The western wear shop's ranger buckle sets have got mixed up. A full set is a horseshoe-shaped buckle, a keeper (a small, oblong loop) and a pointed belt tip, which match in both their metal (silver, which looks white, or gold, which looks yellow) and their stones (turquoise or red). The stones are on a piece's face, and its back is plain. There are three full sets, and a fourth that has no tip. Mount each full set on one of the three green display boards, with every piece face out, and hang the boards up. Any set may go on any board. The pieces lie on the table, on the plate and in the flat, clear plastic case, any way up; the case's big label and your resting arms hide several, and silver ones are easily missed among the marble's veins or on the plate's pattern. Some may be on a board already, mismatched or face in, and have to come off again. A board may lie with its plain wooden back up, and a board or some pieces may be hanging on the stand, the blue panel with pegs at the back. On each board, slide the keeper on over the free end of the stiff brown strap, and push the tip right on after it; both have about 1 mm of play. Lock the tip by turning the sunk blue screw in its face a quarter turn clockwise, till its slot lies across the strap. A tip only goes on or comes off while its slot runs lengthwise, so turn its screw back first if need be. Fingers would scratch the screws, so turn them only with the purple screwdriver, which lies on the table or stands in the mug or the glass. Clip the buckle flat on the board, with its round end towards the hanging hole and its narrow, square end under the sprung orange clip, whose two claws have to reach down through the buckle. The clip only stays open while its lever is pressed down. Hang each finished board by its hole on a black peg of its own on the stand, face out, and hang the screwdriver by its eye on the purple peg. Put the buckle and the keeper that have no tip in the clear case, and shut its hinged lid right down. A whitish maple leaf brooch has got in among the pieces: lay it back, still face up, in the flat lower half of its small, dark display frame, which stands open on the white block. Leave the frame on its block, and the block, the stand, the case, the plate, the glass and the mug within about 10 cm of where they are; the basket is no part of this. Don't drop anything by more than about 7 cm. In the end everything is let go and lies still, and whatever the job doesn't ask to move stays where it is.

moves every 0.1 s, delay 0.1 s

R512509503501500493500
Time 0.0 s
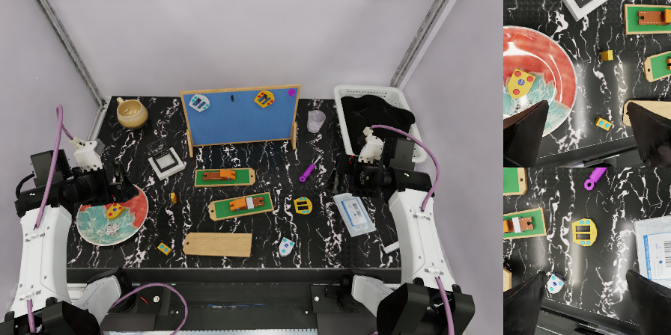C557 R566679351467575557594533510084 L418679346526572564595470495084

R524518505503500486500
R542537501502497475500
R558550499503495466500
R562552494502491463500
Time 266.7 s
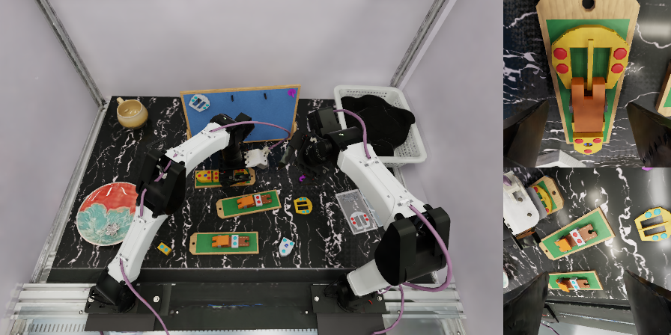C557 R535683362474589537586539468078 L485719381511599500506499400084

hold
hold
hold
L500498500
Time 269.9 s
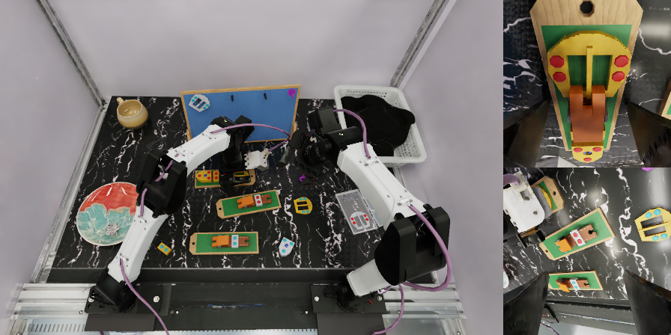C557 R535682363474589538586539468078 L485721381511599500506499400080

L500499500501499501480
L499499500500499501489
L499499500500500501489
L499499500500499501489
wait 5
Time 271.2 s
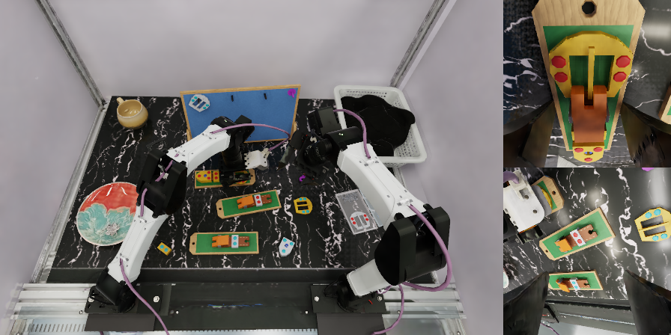C557 R535682363474589538586539468078 L485721382511599501507500400068

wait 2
L498494495498501500490
L495487491496501502490
L495471490496501502490
L495456491496501502490
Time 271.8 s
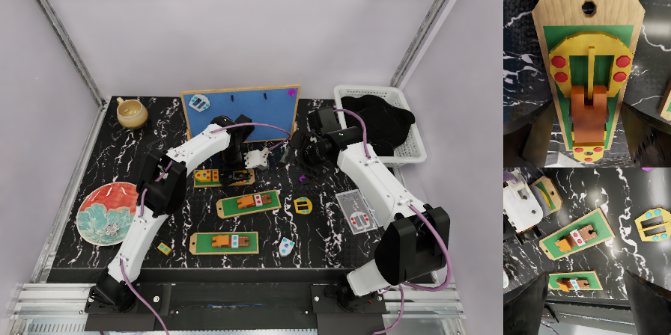C557 R535682363474589538586539468078 L484719381509600500507500400068

L496457492497493502490
L494464491496486502490
L491481486494472504490
L488491483492462505490
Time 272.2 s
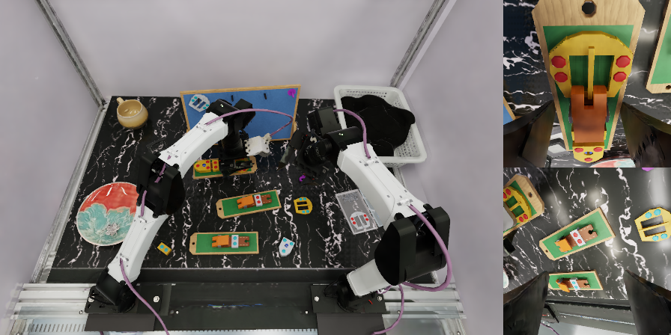C557 R535682363474589538586539468078 L486704383512599504514502401068

L489498484492452506490
L491498486493447505490
L495499488495443505490
L495501488495440504490
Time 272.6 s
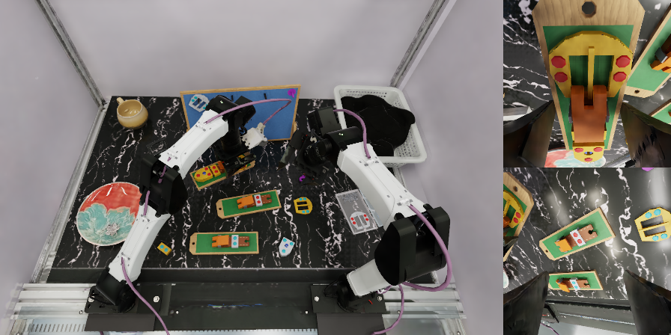C557 R535682363474589538586539468078 L485701378507600503552498415068

L496502491496438504490
L497503494496437504490
L496504496497436504490
L496505498497436504490
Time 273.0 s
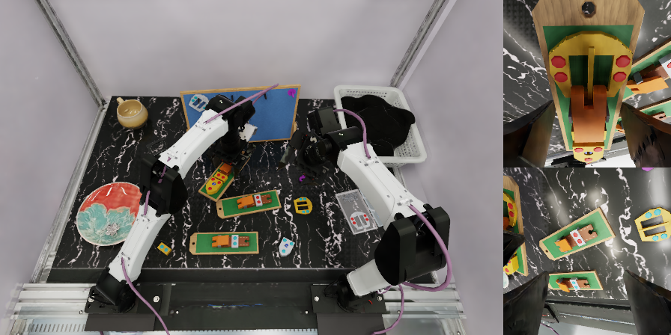C557 R535682363474589538586539468078 L486701375504600503589498454068

L496506502498436504490
L497506504499436504490
L497506508500436504490
L496507509501436504490
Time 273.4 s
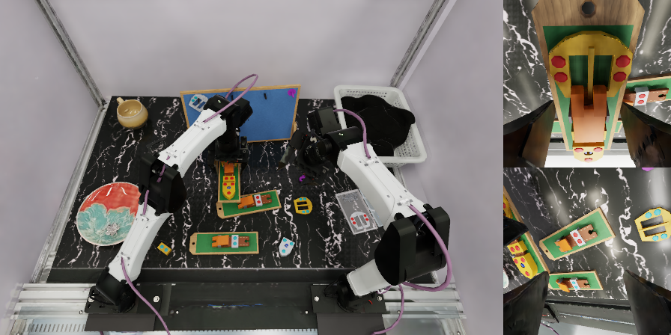C557 R535682363474589538586539468078 L488702375499600503599500510068

L495508512502436504490
L493510514502436503490
L494507519505440502490
L493505522506444501490
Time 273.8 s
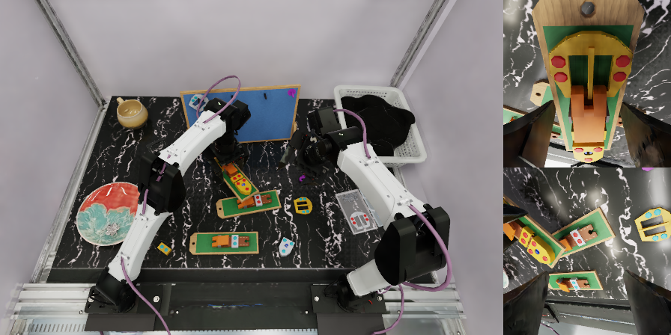C557 R535682363474589538586539468078 L489706376494600500578505563068

L493505524508448501490
L492507524509451500490
L491512520508459500490
L491513518508466499490
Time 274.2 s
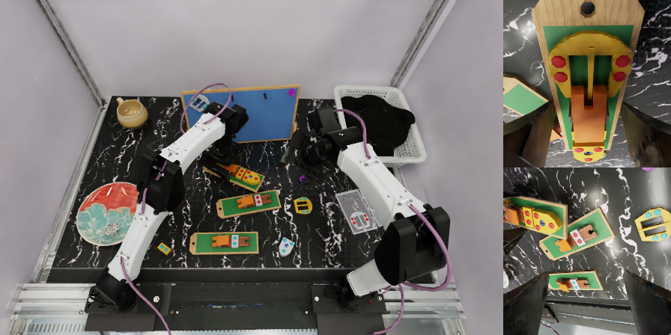C557 R535682363474589538586539468078 L489712380490600499541505591068

L493509516508477499490
L494506515507486498490
L494503512506492498490
L493503508505495499490
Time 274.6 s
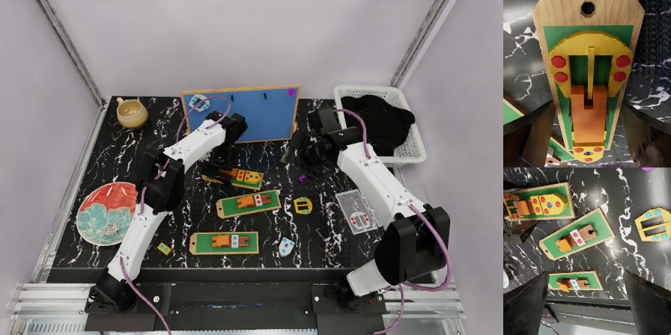C557 R535682363474589538586539468078 L488720381489599499521503598068

L491501505503497500490
L490502504502497500490
L490501503
L490501503
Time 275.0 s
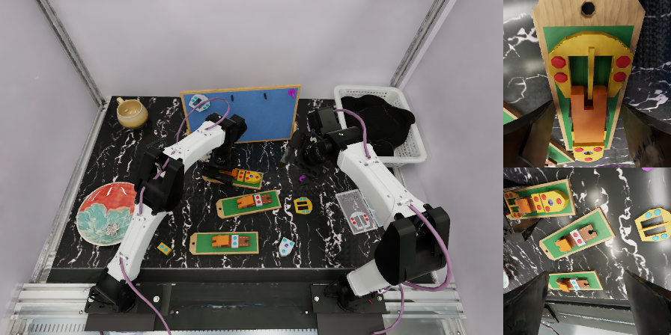C557 R535682363474589538586539468078 L488721382490600501519501598068

L491501503
L490501503
L490501503
L491501503
